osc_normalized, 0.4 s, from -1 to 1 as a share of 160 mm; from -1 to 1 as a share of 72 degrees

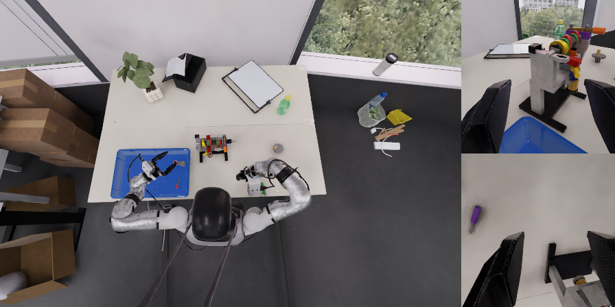R 190 -107 150, -1 30 -95, -18 94 30, 51. L 256 215 197, 68 -73 -5, -73 -68 0, 60. Camera 19 -43 1053, 30 0 -95, 3 -100 1

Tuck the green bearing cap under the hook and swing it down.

[-0.153, -0.455, -0.358, -0.131, -0.032, -0.017, -0.25, 0.000, 0.000, 0.000, 0.000, 0.000, 0.000, -0.44]
